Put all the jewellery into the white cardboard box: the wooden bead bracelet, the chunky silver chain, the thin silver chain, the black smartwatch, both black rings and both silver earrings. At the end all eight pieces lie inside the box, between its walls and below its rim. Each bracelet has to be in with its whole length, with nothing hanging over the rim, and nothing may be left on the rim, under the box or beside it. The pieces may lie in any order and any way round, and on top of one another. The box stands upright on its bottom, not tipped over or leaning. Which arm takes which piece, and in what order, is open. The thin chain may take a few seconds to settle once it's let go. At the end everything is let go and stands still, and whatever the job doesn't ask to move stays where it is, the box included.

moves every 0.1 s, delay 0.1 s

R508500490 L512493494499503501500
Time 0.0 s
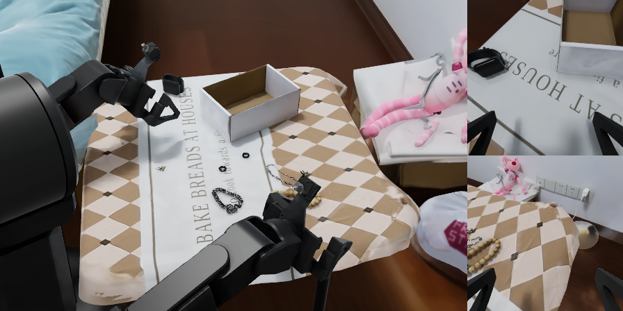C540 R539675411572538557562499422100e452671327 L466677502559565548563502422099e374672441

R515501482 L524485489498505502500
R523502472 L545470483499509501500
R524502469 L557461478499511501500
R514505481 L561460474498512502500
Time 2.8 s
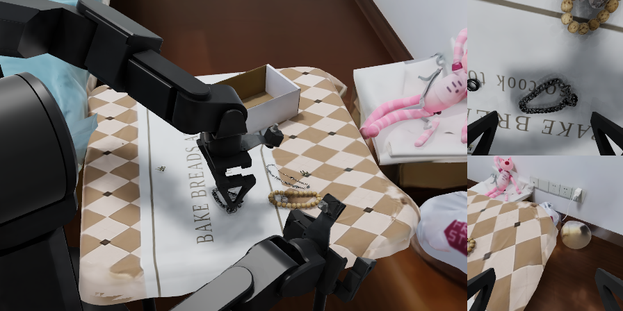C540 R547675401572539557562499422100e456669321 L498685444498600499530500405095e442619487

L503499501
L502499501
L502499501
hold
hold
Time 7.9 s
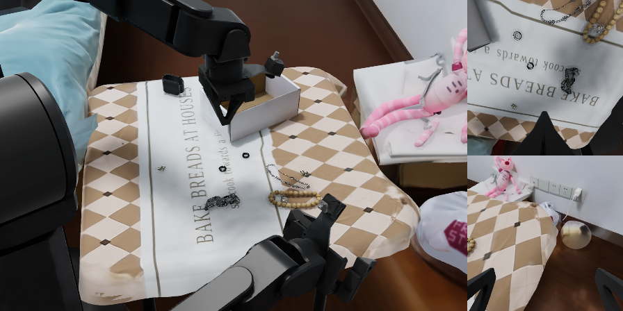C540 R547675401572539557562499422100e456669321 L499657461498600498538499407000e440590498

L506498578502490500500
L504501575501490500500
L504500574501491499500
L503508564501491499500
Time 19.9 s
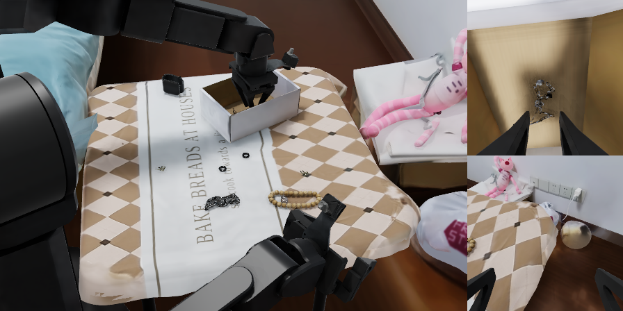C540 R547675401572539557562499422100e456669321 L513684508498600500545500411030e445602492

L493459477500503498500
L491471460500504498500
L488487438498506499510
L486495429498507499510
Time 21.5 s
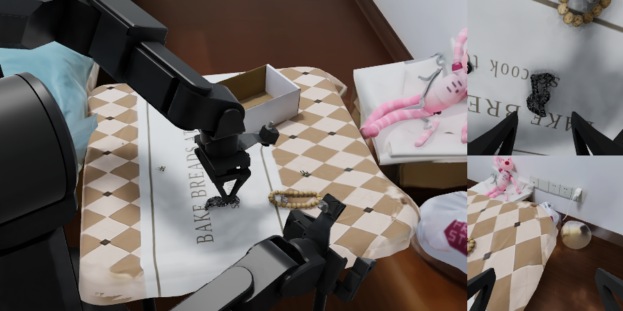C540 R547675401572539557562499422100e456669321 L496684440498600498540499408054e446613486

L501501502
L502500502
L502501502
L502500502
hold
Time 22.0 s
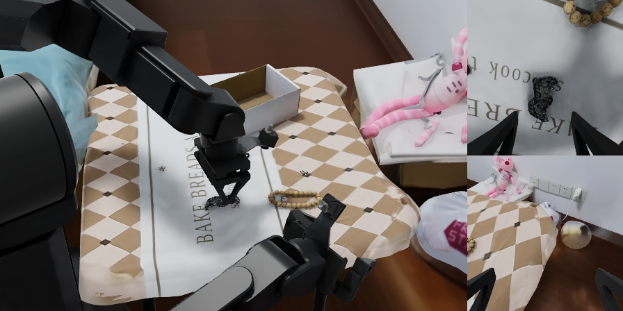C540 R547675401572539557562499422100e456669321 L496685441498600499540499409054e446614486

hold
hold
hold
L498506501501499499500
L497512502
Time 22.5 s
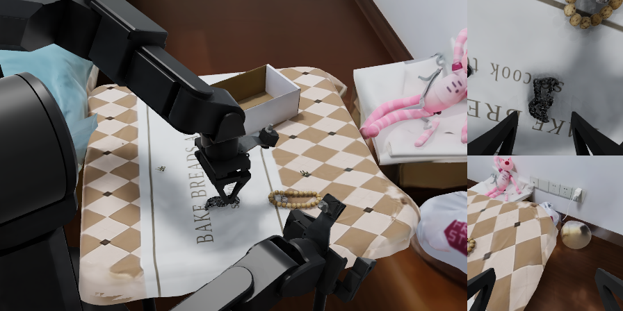C540 R547675401572539557562499422100e456669321 L497685441499600500541500409054e446614486

L495511500
L495511502500499502500
L498509505500499503500
L497509503
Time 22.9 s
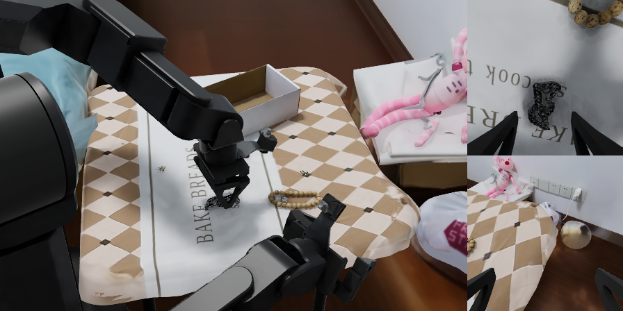C540 R547675401572539557562499422100e456669321 L496689442499600500541500409054e445616485

L497508501
L497508498
L497508498
L497508499
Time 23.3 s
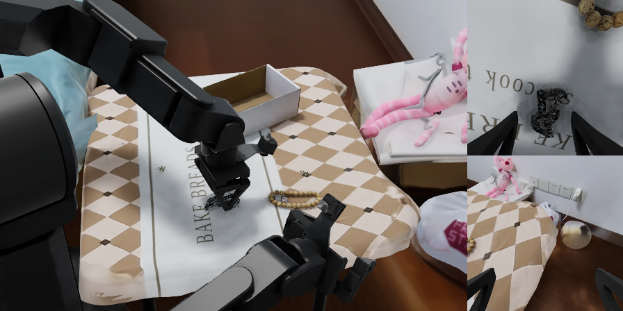C540 R547675401572539557562499422100e456669321 L496690442498600500541501409054e445617485

L497507499
L496506498
L496506498
L495507498
L495507498500500501460
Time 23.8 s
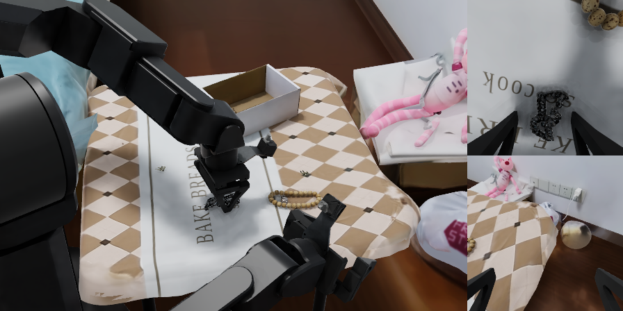C540 R547675401572539557562499422100e456669321 L496691442498600500541501409054e445618484

L495507498500500501460
L493506502500499502460
L494506504500499502480
L494506504500499501481
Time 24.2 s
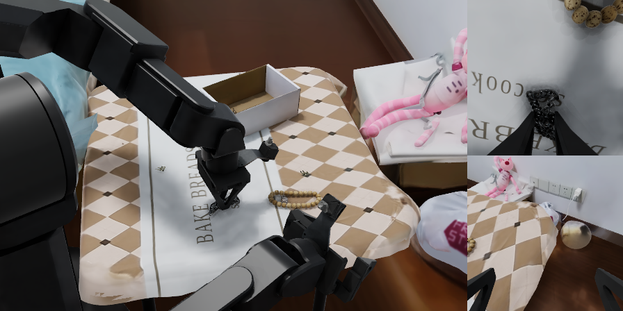C540 R547675401572539557562499422100e456669321 L496691440499600499540500408020e446618483

L494506504500499501481
L494506503500499502481
L494506503
L494506503
L494505504
L494506503
L494505503
L494506503
L494506503
L494506504
L497504502500499500490
L500502501501499498490
L500500501
L499499500
L499498499
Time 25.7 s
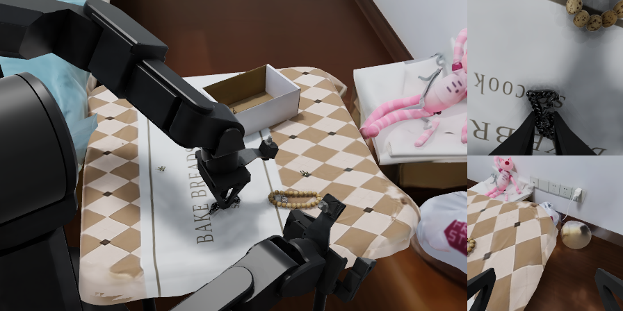C540 R547675401572539557562499422100e456669321 L497691441500600501541501409019e446618483

L499496499
L499493499
L500490499
L500483498
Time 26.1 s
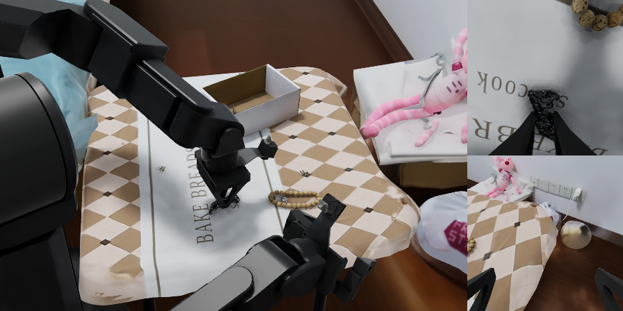C540 R547675401572539557562499422100e456669321 L496691441499600501542501409019e446618483

L501477498
L504469500
L503466502
L502476501
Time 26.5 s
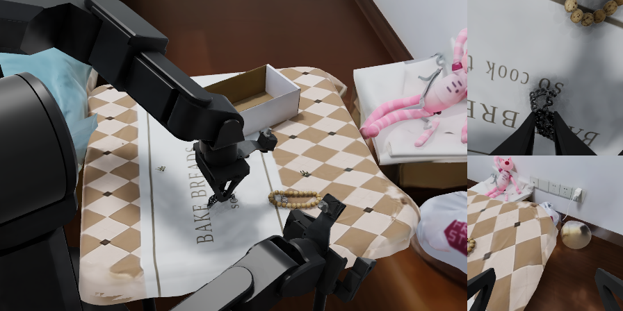C540 R547675401572539557562499422100e456669321 L496685440499600501542502409019e447615484

L501487501
L499493500
L499493500
L499493500
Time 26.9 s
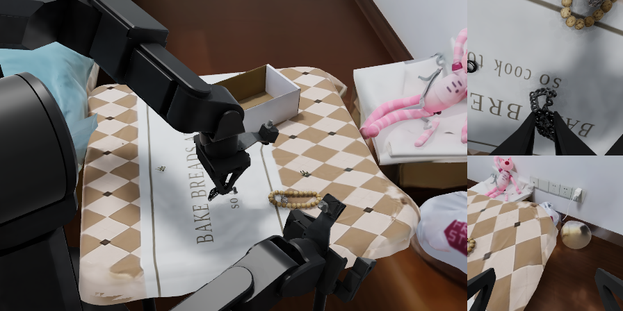C540 R547675401572539557562499422100e456669321 L496682440500600502541501409019e447612485

L501494501
L502495501
L502497500
L501498500
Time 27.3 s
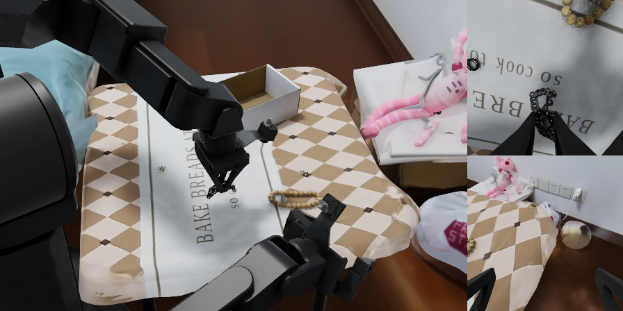C540 R547675401572539557562499422100e456669321 L496681441500600501541501409019e447611486

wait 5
L500488500
L500476500
L503459505
L503451509500499499490
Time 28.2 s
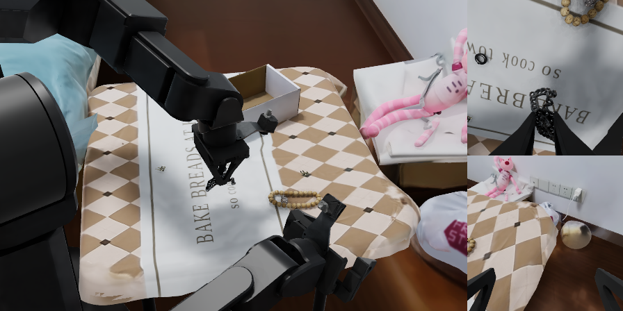C540 R547675401572539557562499422100e456669321 L496674441499600500541501409018e447607487

L505458524
L506469534500499499490
L504487552500496501490
L508496564501495500490
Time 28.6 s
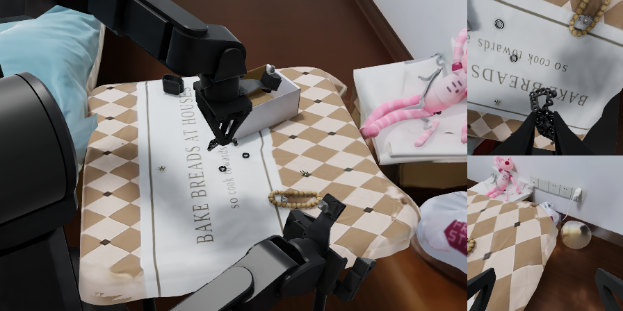C540 R547675401572539557562499422100e456669321 L497659450499600499540500408018e444594494

L510502575501491500490
L510502578501491501490e479483516
L509502578501491501490e484483512
L510501583504492500490
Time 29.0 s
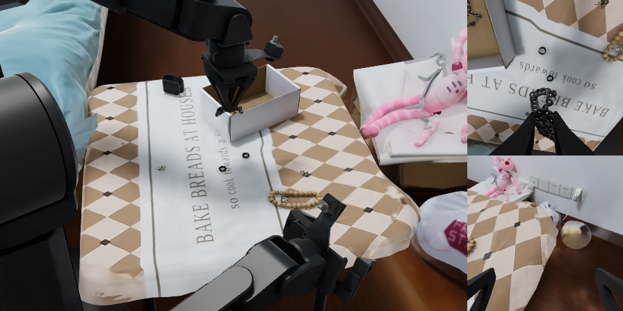C540 R547675401572539557562499422100e456669321 L502658477500600497544497410018e435589502

L506512574503492501490
L503521566503491502490
L501536546502493502490
L498552533502494503490
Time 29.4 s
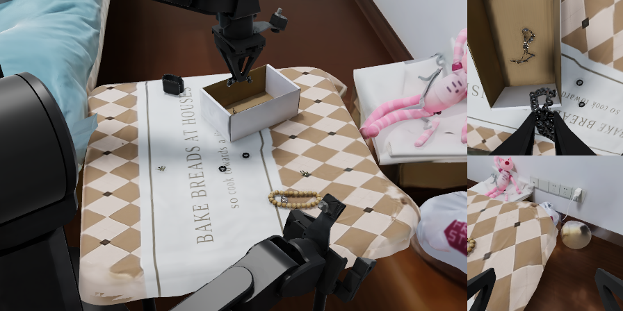C540 R547675401572539557562499422100e456669321 L506661501502600498550497413018e433589503

L494567515501496504490
L498570503501497503490
L500555496501499503490
L499541498501499503490
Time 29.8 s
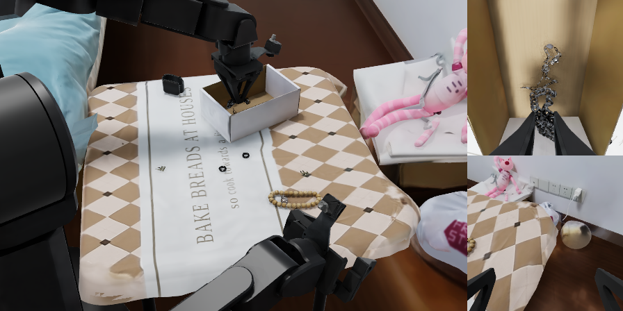C540 R547675401572539557562499422100e456669321 L505681505501600497553497415018e435598501

L499521502502500502526
L499511503502499502526
L499508500502500502522
L499508499502501502505
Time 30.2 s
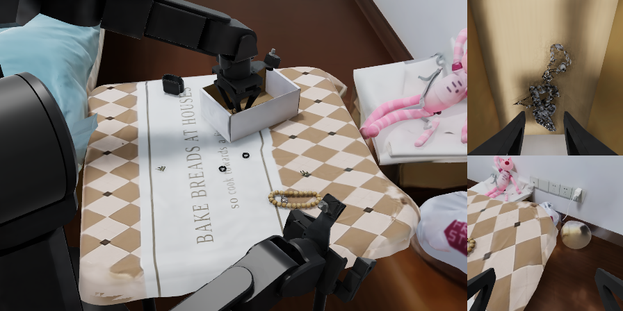C540 R547675401572539557562499422100e456669321 L505687506500600497554498416041e437602498

L500508497
L500508497
L500507496
L498505498
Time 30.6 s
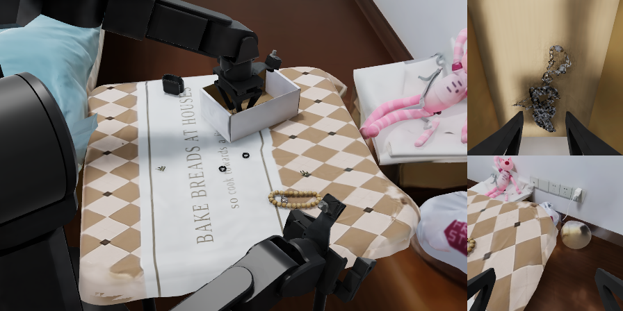C540 R547675401572539557562499422100e456669321 L505688505499600499553499415043e437603497

L498503501
hold
hold
L500487500
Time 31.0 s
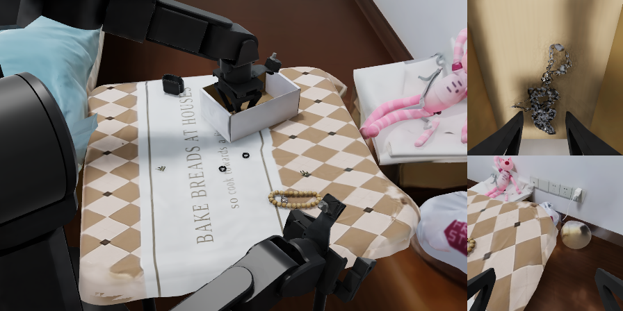C540 R547675401572539557562499422100e456669321 L504689505499600499553500415043e438603497

L500474499
L506457493500503497500
L509444492501504495500
L512452481502508493500
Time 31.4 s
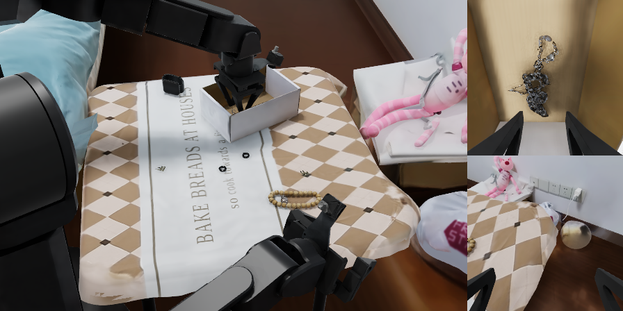C540 R547675401572539557562499422100e456669321 L505680503498600500553501415043e437599498

L517465467503513492500
L522481448503517491510
L526489439503518490510
L531492429502520490512
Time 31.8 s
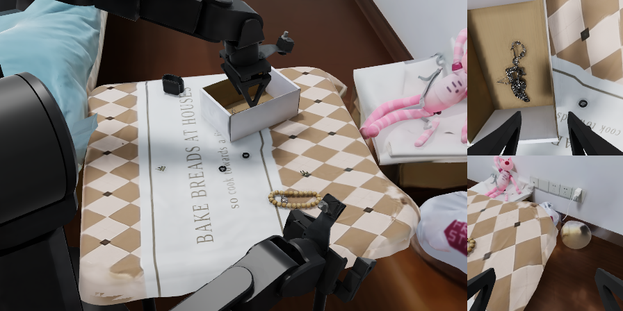C540 R547675401572539557562499422100e456669321 L512670490511599506539501408051e438595499

L532494423502522489508e521516482
L528498426501521490511e519520481
L524502425496518491508
L525501435499517490510
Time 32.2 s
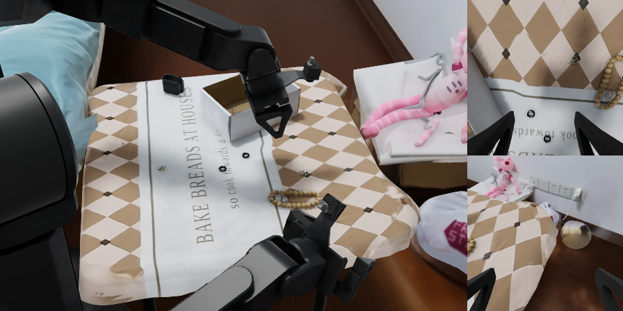C540 R547675401572539557562499422100e456669321 L524670464526596505513502401064e445599492

L524502441499516490507
L515519456499514492505
L509533468499512494500
L502540489500505498500e499530488
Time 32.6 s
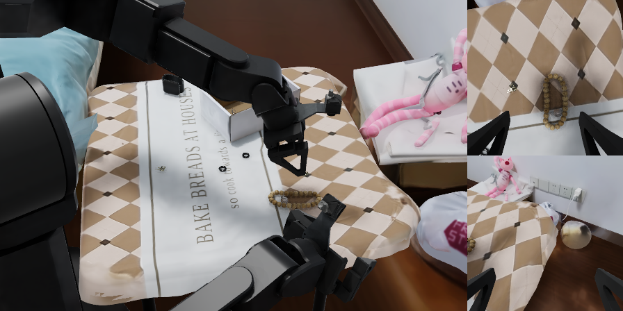C540 R547675401572539557562499422100e456669321 L532673445539592497492500400071e451605485

L500537500e498528490
L500520501498498501500
L503502501
L506492501
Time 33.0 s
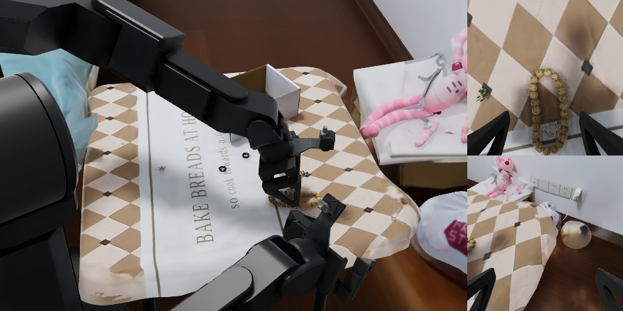C540 R547675401572539557562499422100e456669321 L530687444538592496490500401071e450614481

L506492500
L506492500
L506492500
L505493501
L503495501
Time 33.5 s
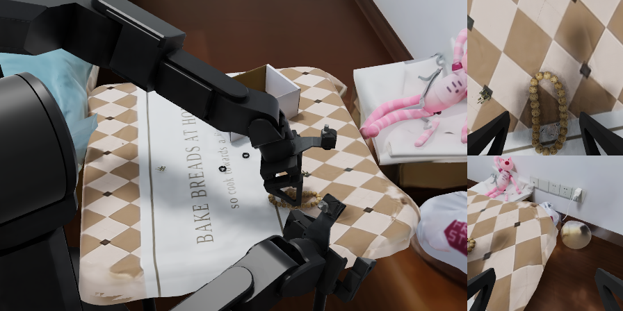C540 R547675401572539557562499422100e456669321 L531686443539592496490500401071e450614481

L501497501
hold
hold
L499504498
L499509496
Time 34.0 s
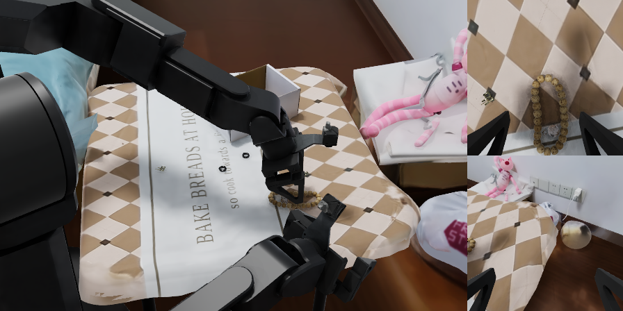C540 R547675401572539557562499422100e456669321 L532685444540592496490500401071e451613481

L498510495
L497513495
L495515495
L494516496
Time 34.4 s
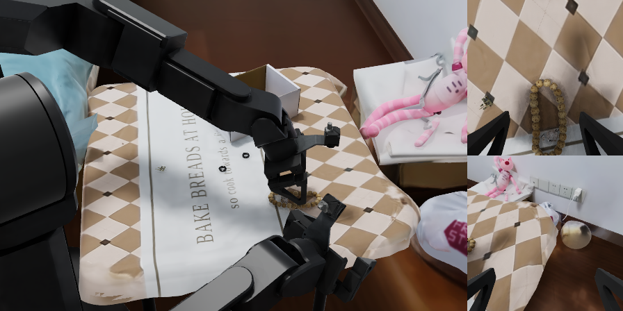C540 R547675401572539557562499422100e456669321 L533686443541591496490500400071e451614480

L495514497
L495514497
L495514497
L494514497
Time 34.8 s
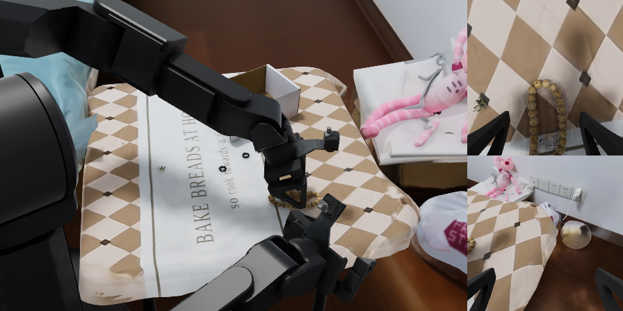C540 R547675401572539557562499422100e456669321 L533688443541591496491500400071e451615479

L494512498500501501460
L494510497500501501460
L494510499500500502460
L494509499500500502464
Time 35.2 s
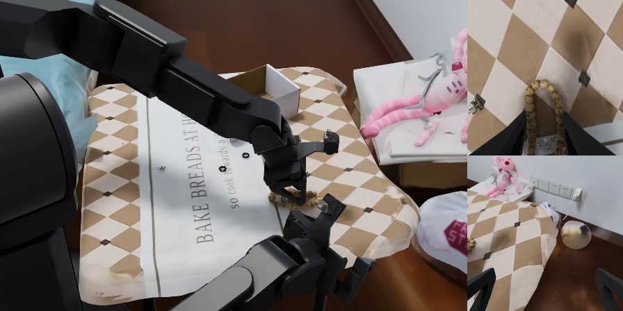C540 R547675401572539557562499422100e456669321 L533689442541591495490499400029e451616479

L494509499500500502479
L495507499
L497504500
L499502501
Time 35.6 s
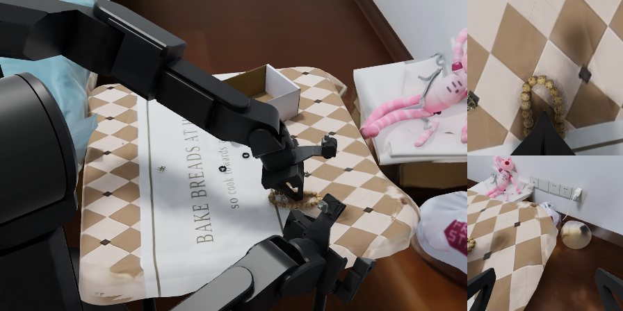C540 R547675401572539557562499422100e456669321 L532691442540591495490499400000e451617479

hold
hold
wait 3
L500498500500500500540
L500495500500500500540
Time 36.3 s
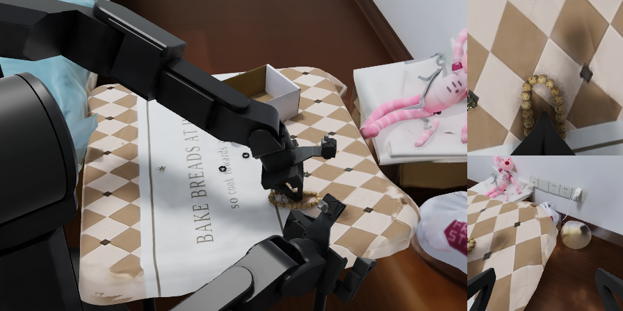C540 R547675401572539557562499422100e456669321 L532691442540592495490499400009e451616479

L500484500501501499540
L501473501501501499540
L504475498500502498530
L505482502500501497515
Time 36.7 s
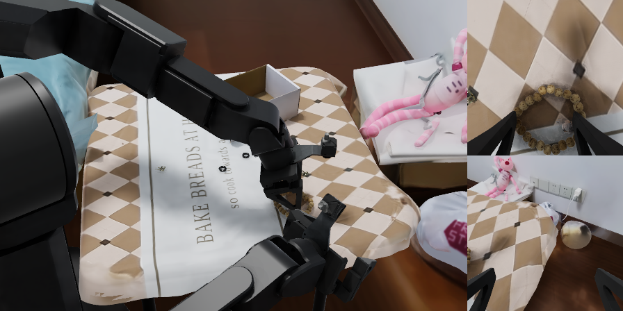C540 R547675401572539557562499422100e456669321 L531688440539592496489500401063e451615479

L501493504
L499494502
L499494502
L500494502
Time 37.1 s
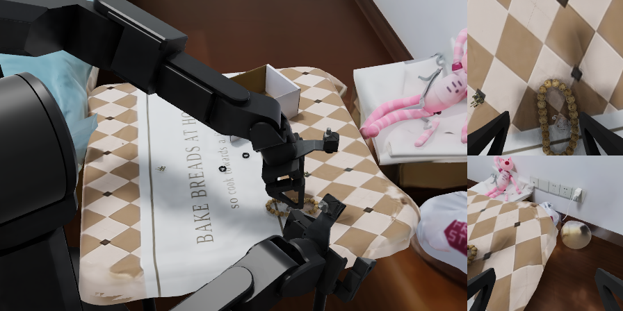C540 R547675401572539557562499422100e456669321 L532686441539592496489500401071e451614479

L501495502
L501495502
L502496500
L501498500
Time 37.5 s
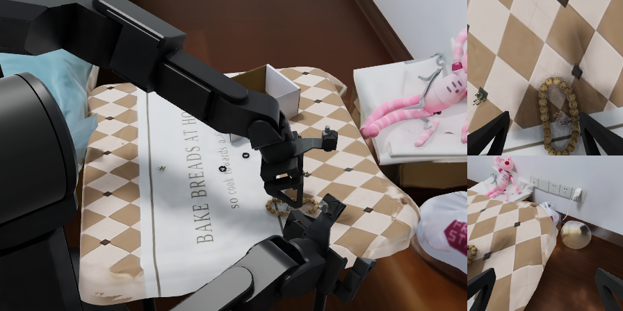C540 R547675401572539557562499422100e456669321 L531685441540592496489501401071e451614480

hold
hold
L497504495500499507500
L494509490500499513500
L500508491501500510500
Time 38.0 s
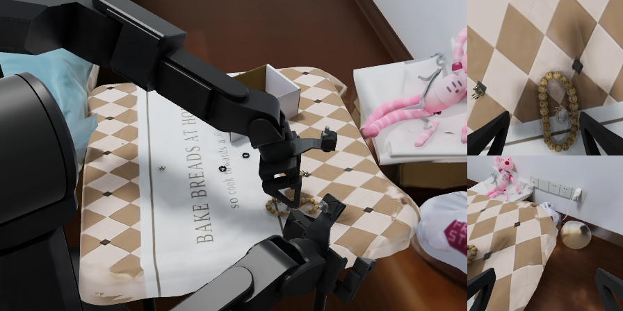C540 R547675401572539557562499422100e456669321 L529686441533594496490499401071e451613480

L503508487501501506500
L500511490501500504500
L498511494500499503500
L498512495
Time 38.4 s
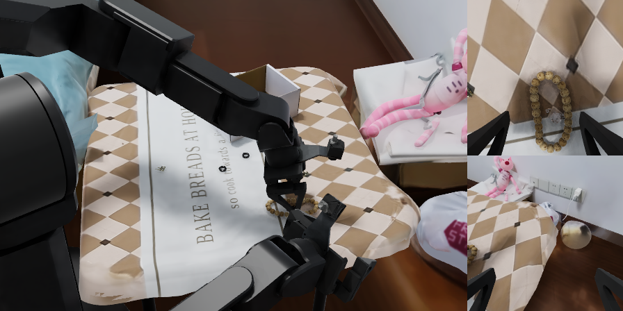C540 R547675401572539557562499422100e456669321 L530687439527596496490499400071e454613476

L498513494
L497514493
L496515491
L496514491
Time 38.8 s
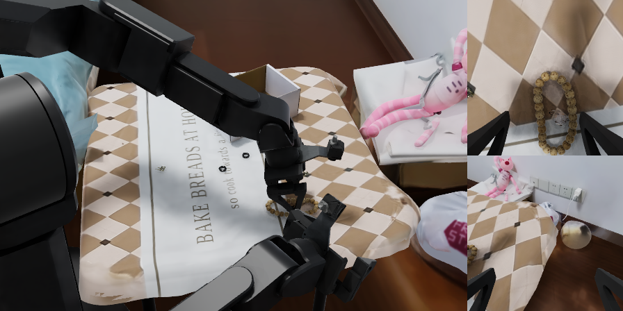C540 R547675401572539557562499422100e456669321 L530689440527596496491499400071e454613476

L496513492
L496512492
L496511493
L497510493501501502460
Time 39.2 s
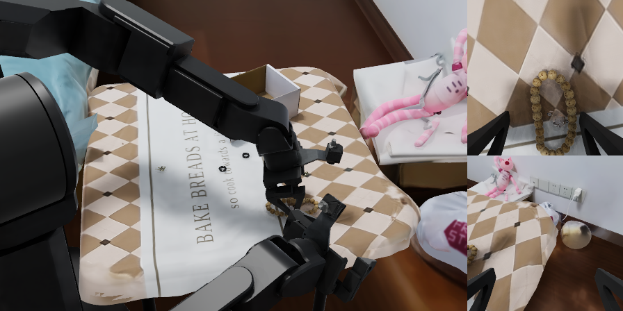C540 R547675401572539557562499422100e456669321 L529690440526596496491499400071e454614476

L497510493501501502460
L498509493500501501460e500509494
L498508493500501501463e500509494
L497509494499500501471
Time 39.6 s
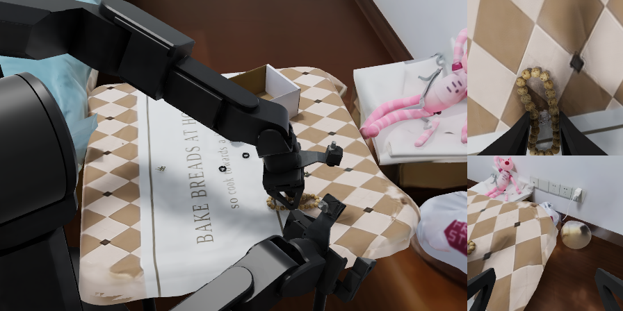C540 R547675401572539557562499422100e456669321 L529690439527596496490499401028e454614475

L497508495500500502472
L497508496500500502473
L497508496
L497508496
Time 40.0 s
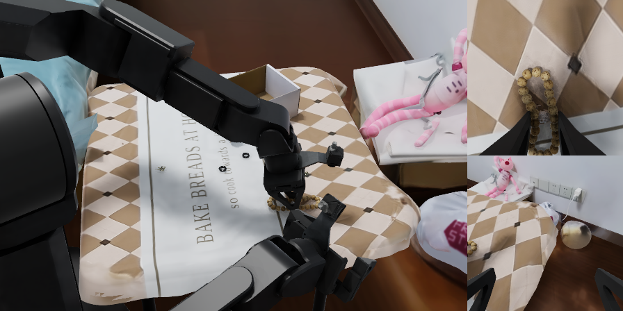C540 R547675401572539557562499422100e456669321 L529690439526596496490499401027e454615475

L497508496
L497508496
L497508496
L497508496
L496508496
L496508496
L499504498500500500490
L501499500500500498490
L500497500
L499495500
L499493499
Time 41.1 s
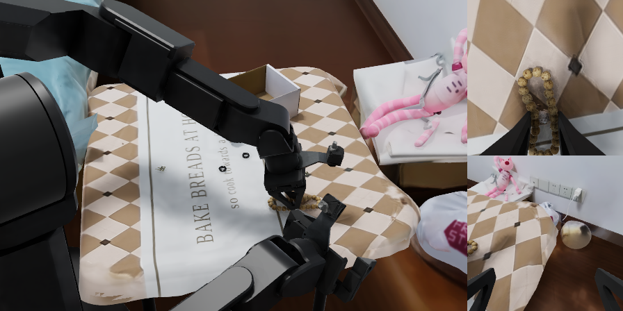C540 R547675401572539557562499422100e456669321 L530690439527596497491499400027e454615475

L500490498
L501484499
L502479500
L504471503
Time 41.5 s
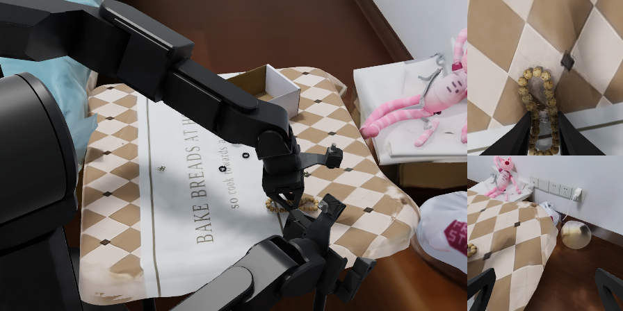C540 R547675401572539557562499422100e456669321 L528689437525597496490499401027e454614475

L505465506
L505473507
L503484504
L500492503
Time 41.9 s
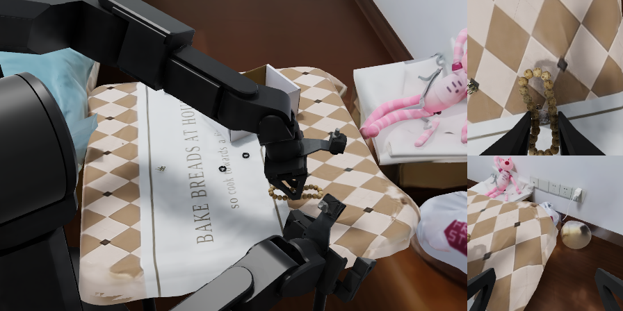C540 R547675401572539557562499422100e456669321 L530682437527596497489500401027e455611477

L500493504
L500493505
L500493504
L501494504
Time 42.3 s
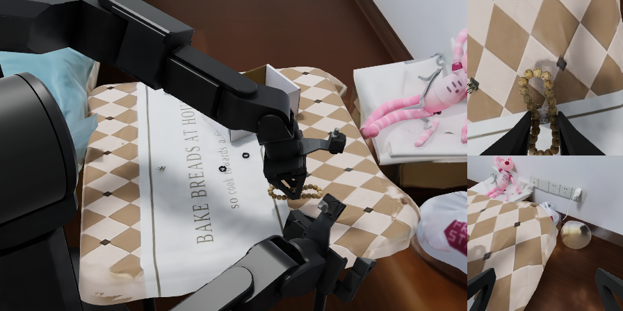C540 R547675401572539557562499422100e456669321 L529681438527596497489499401027e454611477

L502495502
L501497500
hold
hold
